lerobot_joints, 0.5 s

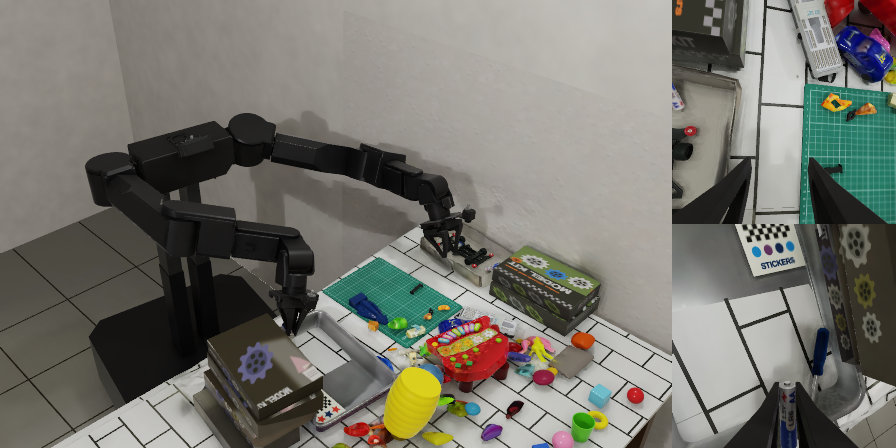R joints -96 -4 109 -61 -98 -75 69, 704 -17 82, 35 -32 -88, -20 -94 26, 12. L joints 67 -54 -48 70 73 22 -73, 698 469 106, 52 -3 -86, 21 -96 16, 43. Torso joints 160. Base. Camera 1783 -622 1225, -68 46 -56, 56 83 0
{"right_j1.pos": -96.0, "right_j2.pos": -3.9, "right_j3.pos": 108.9, "right_j4.pos": -61.4, "right_j5.pos": -97.7, "right_j6.pos": -75.2, "right_j7.pos": 69.0, "right_grip.pos": 12, "left_j1.pos": 66.7, "left_j2.pos": -54.1, "left_j3.pos": -48.1, "left_j4.pos": 69.6, "left_j5.pos": 73.0, "left_j6.pos": 21.5, "left_j7.pos": -73.4, "left_grip.pos": 43, "t1.pos": 160.0, "forward.pos": 0.0, "left.pos": 0.0, "turn_left.pos": 0.0}

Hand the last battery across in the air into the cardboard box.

{"right_j1.pos": -90.6, "right_j2.pos": 5.6, "right_j3.pos": 87.7, "right_j4.pos": -73.8, "right_j5.pos": -98.5, "right_j6.pos": -75.5, "right_j7.pos": 58.5, "right_grip.pos": 6, "left_j1.pos": 56.6, "left_j2.pos": -54.8, "left_j3.pos": -36.5, "left_j4.pos": 80.5, "left_j5.pos": 89.6, "left_j6.pos": 27.8, "left_j7.pos": -67.9, "left_grip.pos": 44, "t1.pos": 160.0, "forward.pos": 0.0, "left.pos": 0.0, "turn_left.pos": 0.1}
